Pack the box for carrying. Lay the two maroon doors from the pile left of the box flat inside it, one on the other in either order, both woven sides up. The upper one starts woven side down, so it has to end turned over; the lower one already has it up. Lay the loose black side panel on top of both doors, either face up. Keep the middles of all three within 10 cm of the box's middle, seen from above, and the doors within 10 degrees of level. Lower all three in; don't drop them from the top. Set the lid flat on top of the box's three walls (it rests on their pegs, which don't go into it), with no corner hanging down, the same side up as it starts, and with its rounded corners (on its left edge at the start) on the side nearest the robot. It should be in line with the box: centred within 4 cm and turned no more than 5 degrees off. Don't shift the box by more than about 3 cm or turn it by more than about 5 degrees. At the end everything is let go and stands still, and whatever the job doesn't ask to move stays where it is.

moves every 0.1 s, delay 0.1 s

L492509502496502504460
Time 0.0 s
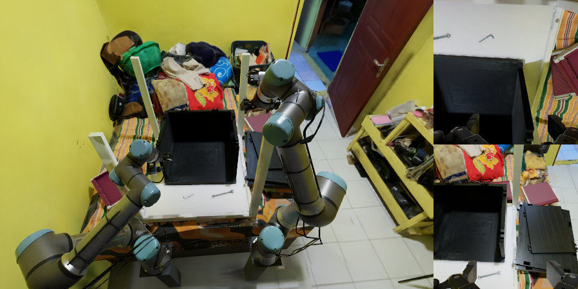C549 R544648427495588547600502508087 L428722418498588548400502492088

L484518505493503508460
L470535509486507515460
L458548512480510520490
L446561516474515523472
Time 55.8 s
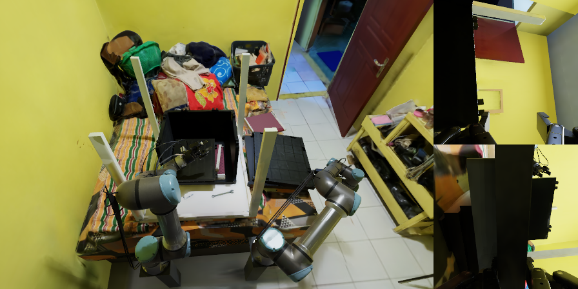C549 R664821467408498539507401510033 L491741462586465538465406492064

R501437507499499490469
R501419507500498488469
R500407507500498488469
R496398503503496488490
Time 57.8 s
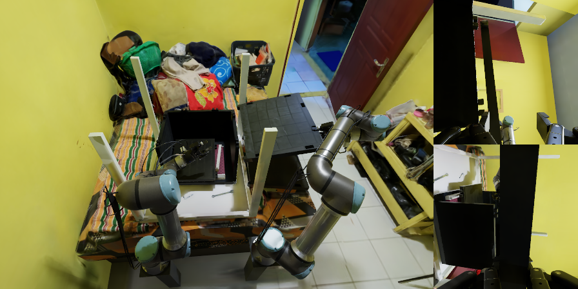C549 R631709462405520525481402505031 L491741462586465538465406492064

R401483511504483493490
R406492512506483492490
R412498513507483492490
R427501511506486493490
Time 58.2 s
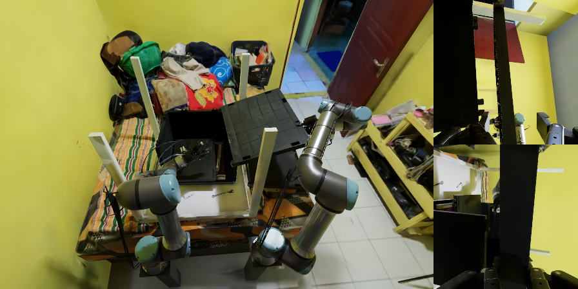C549 R608704464404525513475403500031 L491741462586465538465406492064

R440502509506489495490
R460502506504492496490
R475501504503495498490
R487501502501498499490
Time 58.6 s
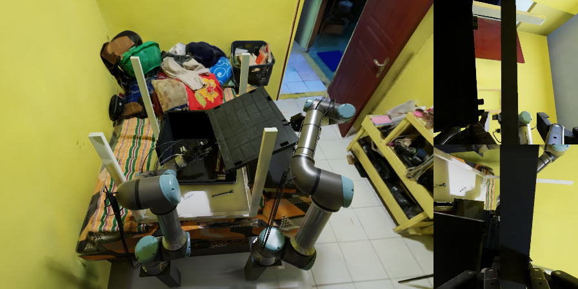C549 R593705466404529505471405493031 L491741462586465538465406492064

R493500501
R497500500
hold
hold
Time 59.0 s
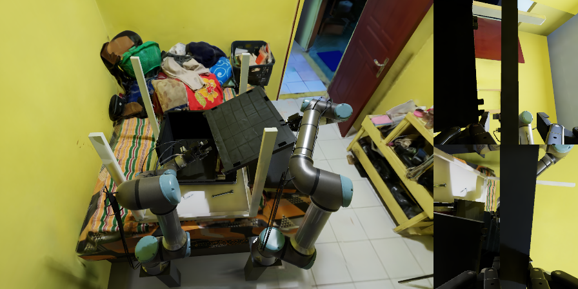C549 R590705466405530503470405492031 L491741462586465538465406492064

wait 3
L506498503
L513496506
L523492511
L532489515
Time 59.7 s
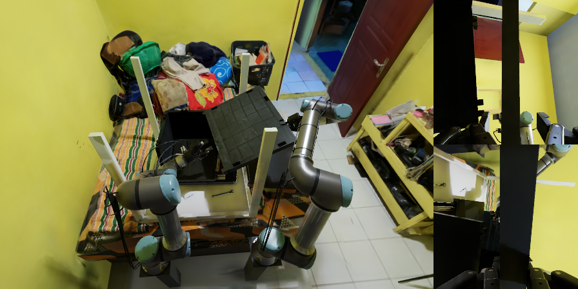C549 R590705466405529504470405492031 L493741463586465538465406492064

L536487517
L538487517
L534488515
L530489513
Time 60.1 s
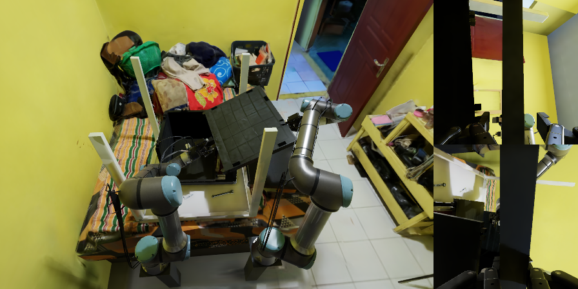C549 R590705466404529504470405492031 L500738467586465538465407492064

L521492509
L514495505
L508498503
L504499501
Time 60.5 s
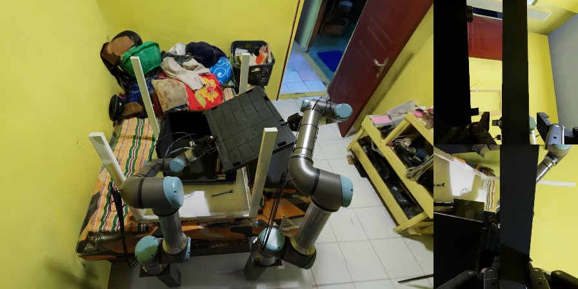C549 R590705466405529504470405492031 L506736469586465538465406492064

L502500501
hold
hold
hold
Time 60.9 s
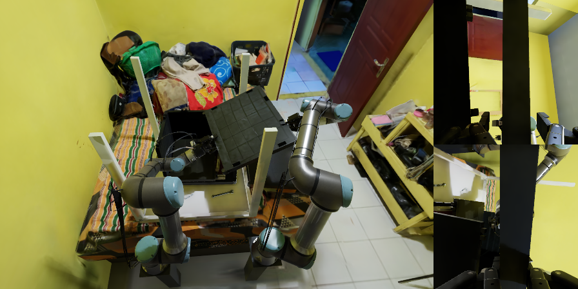C549 R590705466405530504470405492031 L507736469586465538465406492064

hold
L500500500500500500460
L501499500500500500460
L501499500500500500460
hold
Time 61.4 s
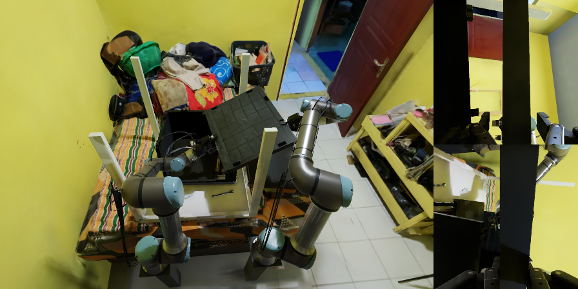C549 R590705466405529504470405492031 L507736469586465538465406492059

L501500500500500500460
L500500500500500500463
L500500500500500500469
L500500500500500500469
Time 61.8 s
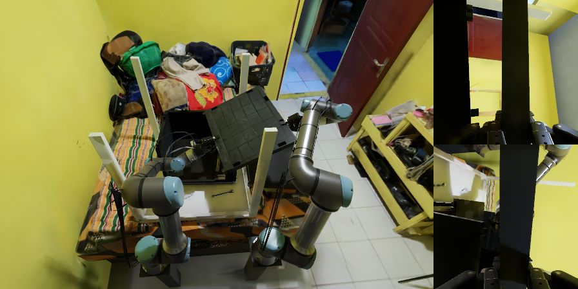C549 R590705466405530504470405492031 L507736469586465538465406492032

R501500500500500500540 L500500500500500500469
R501499500500500500540
R501499500500500500540
R501499500500500500540
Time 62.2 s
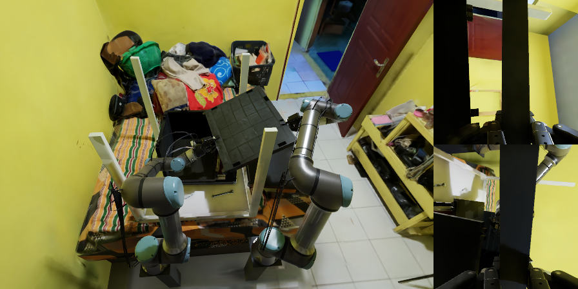C549 R590705466405529504470405492034 L507736469586465538465406492032

R515496499500499500540
R528492498500499500528
R537489498500499500514 L495497496498499503490
R542488497500500500508 L491494492497497506490
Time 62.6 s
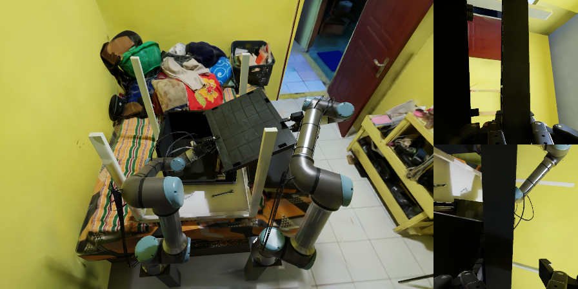C549 R593703466404529503470405491074 L507736469586465538466406493032

R533491498 L484489483494495510490
R522494498 L478484476492493514490
R512497499 L474480469491489516490
R506499499 L472477464491487518490
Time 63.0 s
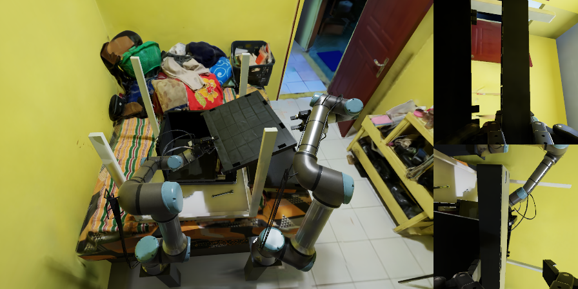C549 R601701466404529503470405491080 L504734466586474543473404496032

R503500499 L472475464491481517490
L472474466491476517490
L472475475491471515490
L473478483492468513490
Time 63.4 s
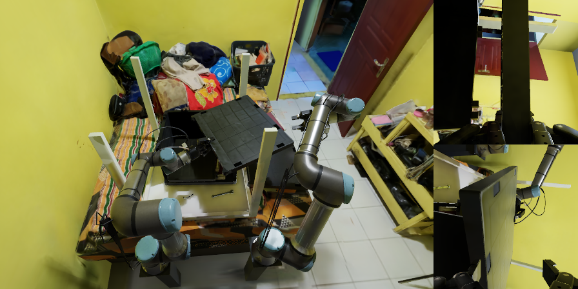C549 R603701466404529504470405491080 L498728458582489557486401501032

L473481491493466511490
L474483497494466510490
L474485502495465508490
L474486506496465507490
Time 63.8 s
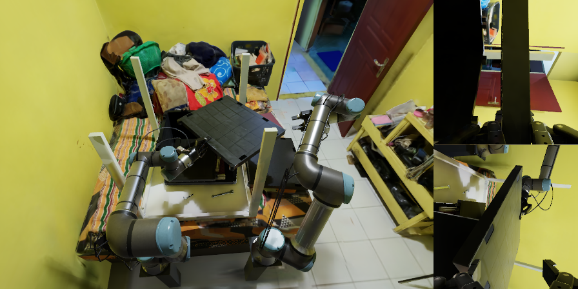C549 R603701465404529503470405492080 L491723456563500577495400505032

L474488508498465505490
L474489510499465504490
L474492511500465504490
L474495513500464503490
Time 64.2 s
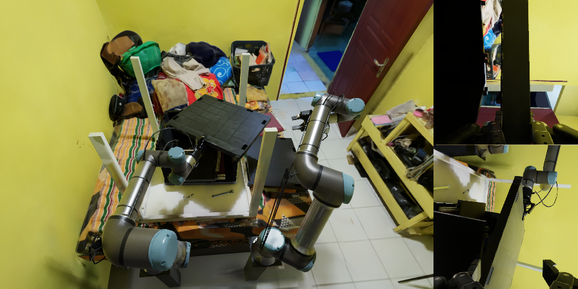C549 R603701465404529503470405492080 L485721458538505592498400507032

L475501514501464503490
L476506514502464502490
L479519512503467502490
L481531511504469502490
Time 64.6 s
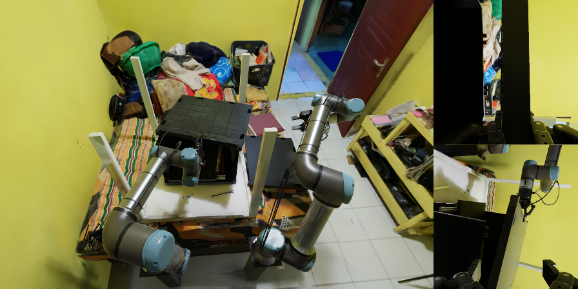C549 R603701466404529503470405492080 L479721462508506599499400506032

L487543506503477501490
L491551502503483501490
L495549499501490501490
L497543498501494500490
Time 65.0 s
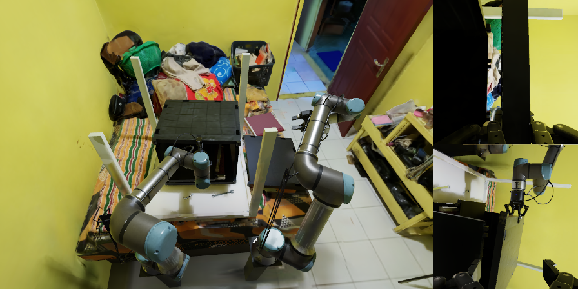C549 R603701465404529504470405492080 L475730464487503599499400503032

L499530498
L500518498
L500510499
L500505499
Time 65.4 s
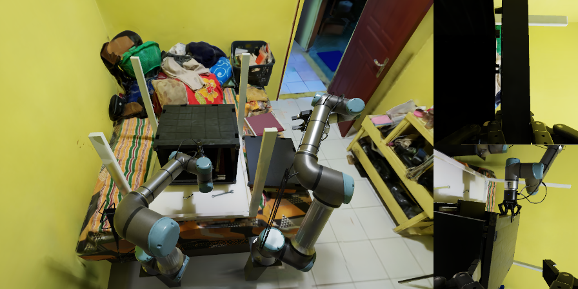C549 R603701465404529504470405492080 L475738464483502599499400502032

L500502500
hold
hold
hold
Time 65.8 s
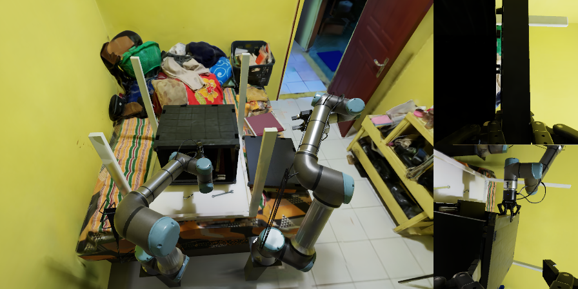C549 R603701465404529504470405492080 L475739464483502598499400502032

L500501499500501500532
L501501498500501500532
L501501498499501500532
L500500498499500501532
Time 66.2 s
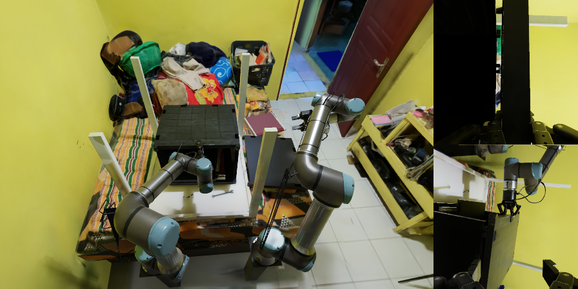C549 R603701465404529504470405492080 L475739463483502599499400502034

L501500486499500501529
L503498474500500501513
L506498456
L508498442
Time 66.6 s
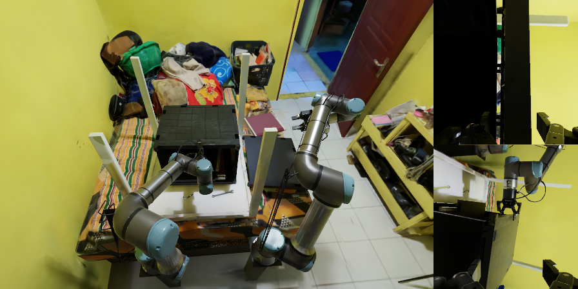C549 R603701465404529504470405492080 L475739461484503599499400503064

L508498442
L508498445
L505498461
L503499474
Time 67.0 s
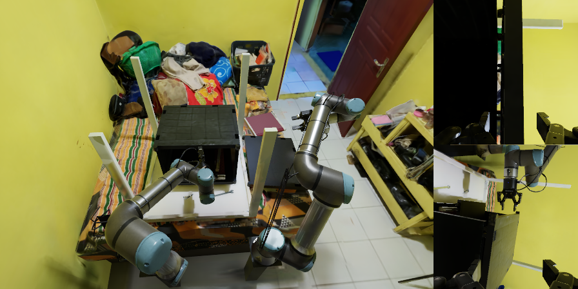C549 R603701465404529504470405492080 L478739448484502599500400502064

L501499486
L500499493
L500499496
L500499498
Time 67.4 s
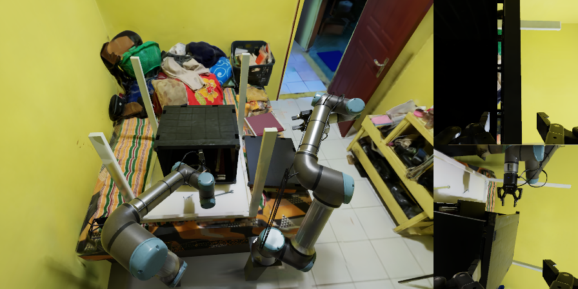C549 R603701465404529504470405492080 L478739443484502599500400502064

hold
hold
hold
hold
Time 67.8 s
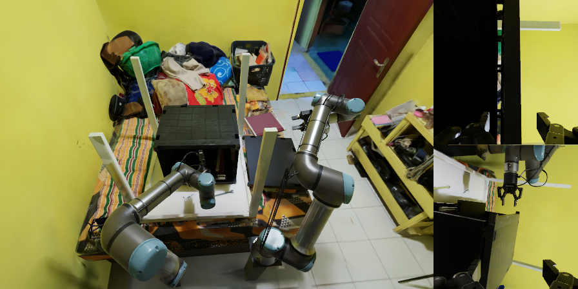C549 R603701465404529504470405492080 L478739442484502599500400502064

hold
hold
hold
hold
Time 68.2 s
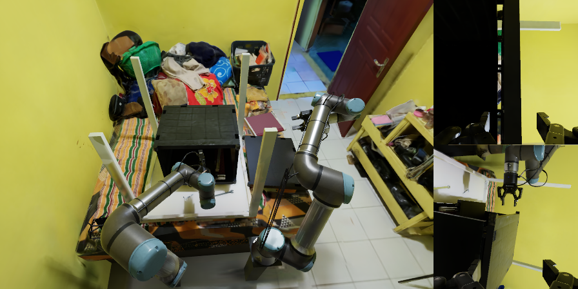C549 R603701465404529503470405492080 L478739442484502599500400502064

hold
hold
hold
hold
